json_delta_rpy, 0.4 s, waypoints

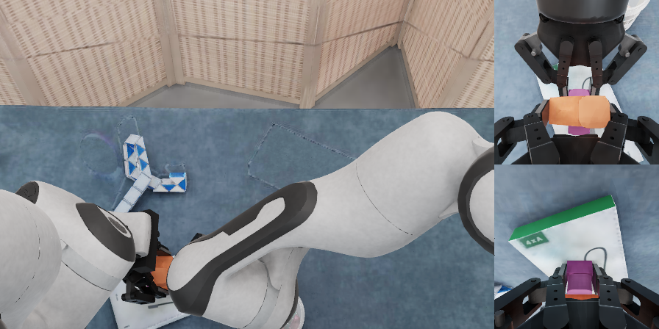R 303 154 43, -3 57 -82, -100 -5 0, 29. L 306 182 81, 3 -43 -90, -100 -6 0, 61. Camera 22 19 1011, 48 2 -88, 5 -100 0

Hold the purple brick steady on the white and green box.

{"right": {"position": {"x": -0.4, "y": 0.7, "z": 0.5}, "rotation": {"roll": 0.0, "pitch": 0.2, "yaw": 0.0}, "grip": 0.00}, "left": {"position": {"x": 0.4, "y": -0.2, "z": 0.6}, "grip": 1.00}}
